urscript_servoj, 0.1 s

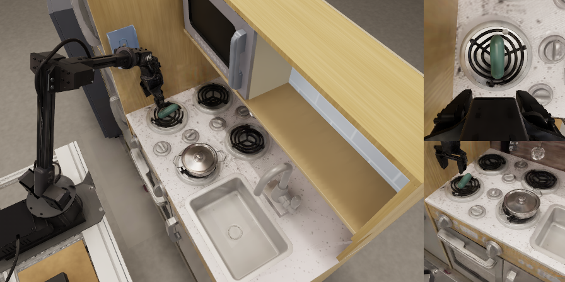R joints 32 29 1 -1 56 26, 326 196 108, 5 1 -100, 12 -99 0, 50. Camera 135 -446 819, 30 49 -82, 86 -52 0
servoj([0.5516, 0.5031, 0.0237, -0.0260, 0.9734, 0.4469])
rq_move(3)

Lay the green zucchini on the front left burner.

servoj([0.5515, 0.4952, 0.0240, -0.0246, 0.9868, 0.4569])
rq_move(0)
